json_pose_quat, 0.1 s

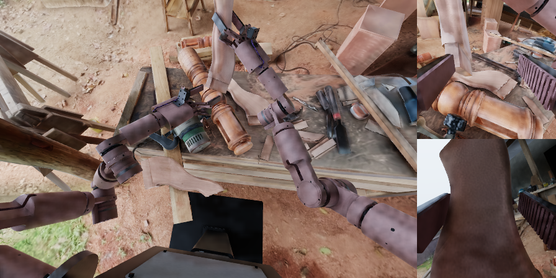R 677 31 414, 66 66 36, 75 -55 -37, 70. L 490 55 289, 74 -61 -30, -60 -79 12, 70. Camera 143 -14 740, 38 11 -92, 13 -99 -7
{"right": {"position": [0.677, 0.031, 0.414], "rotation": [0.462, -0.554, -0.105, -0.684], "gripper": 0.070}, "left": {"position": [0.490, 0.055, 0.289], "rotation": [0.236, 0.773, -0.225, 0.544], "gripper": 0.070}}

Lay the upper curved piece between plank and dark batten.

{"right": {"gripper": 0.028}, "left": {"position": [0.529, 0.073, 0.312], "rotation": [0.256, 0.736, -0.167, 0.604], "gripper": 0.068}}
